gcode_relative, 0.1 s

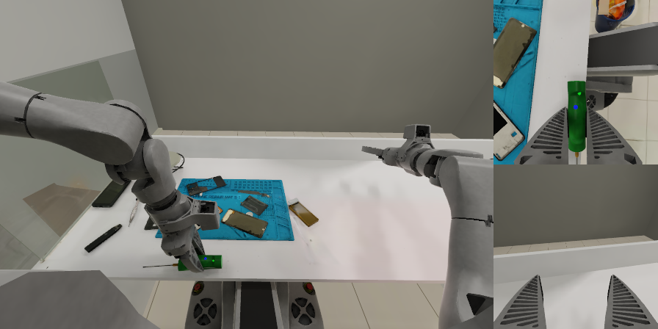R 402 -486 176, 89 -19 -43, -21 -98 0, 119. L 43 154 53, -1 -15 -99, -100 -6 2, 31. Base. Camera -235 26 581, 81 0 -59, 0 -100 0

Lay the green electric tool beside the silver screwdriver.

T1 G91 G1 X0.0 Y0.0 Z0.0 A0.0 B0.0 C0.0 S118.8
T2 G91 G1 X4.8 Y10.8 Z1.9 A-0.7 B-0.2 C-5.0 S26.7
